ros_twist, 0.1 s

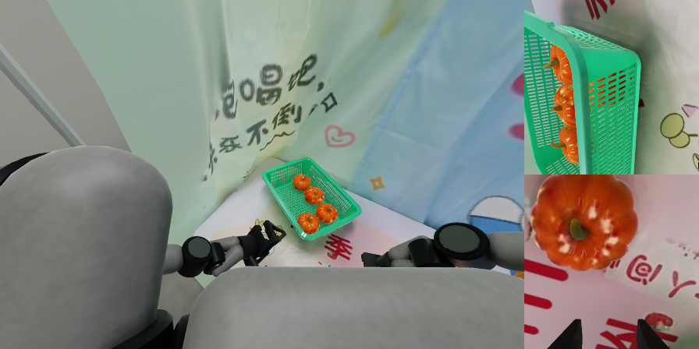R 203 -234 137, 0 0 -100, 19 98 0, 27. L 301 22 147, 36 -73 -58, -26 52 -81, 89. Base. Camera 66 61 686, 69 0 -72, 0 -100 1

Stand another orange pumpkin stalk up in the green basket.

right_twist: {linear: {x: -0.068, y: -0.029, z: -0.012}, angular: {x: 0.01, y: 0.02, z: 0.06}}
right_gripper: {position: 0.029}
left_twist: {linear: {x: 0.000, y: 0.000, z: 0.000}, angular: {x: 0.00, y: 0.00, z: 0.00}}
left_gripper: {position: 0.090}
cmd_vel: {linear: {x: 0.000, y: 0.000}, angular: {z: 0.00}}
